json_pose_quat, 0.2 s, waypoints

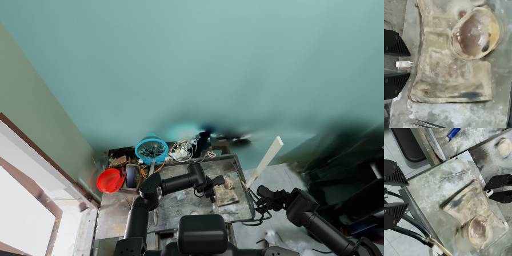R 300 -354 138, 15 31 -94, 91 -42 1, 29. L 408 -108 22, 5 -22 -97, -97 -25 0, 28. Camera -73 12 1274, 66 0 -75, -3 -100 -2
{"right": {"position": [0.300, -0.354, 0.138], "rotation": [0.090, -0.829, -0.531, -0.148], "gripper": 0.029}, "left": {"position": [0.408, -0.108, 0.022], "rotation": [0.071, 0.784, -0.610, 0.088], "gripper": 0.028}}

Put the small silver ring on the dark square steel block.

{"right": {"position": [0.301, -0.354, 0.138], "gripper": 0.030}, "left": {"rotation": [0.070, 0.784, -0.611, 0.088]}}
